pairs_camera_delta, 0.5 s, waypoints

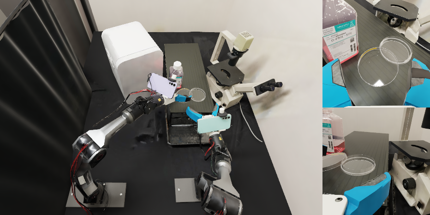R 220 -12 903, -9 -76 65, 100 -7 6, 141. L 111 -87 932, 61 -25 75, 76 47 -45, 121. Camera 964, 1 -54 -84

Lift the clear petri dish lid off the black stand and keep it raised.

R: position x=+0 y=+0 z=+0 | L: position x=+13 y=+5 z=+17 rotation rx=+1.1 ry=+1.0 rz=+0.1 grip=-1
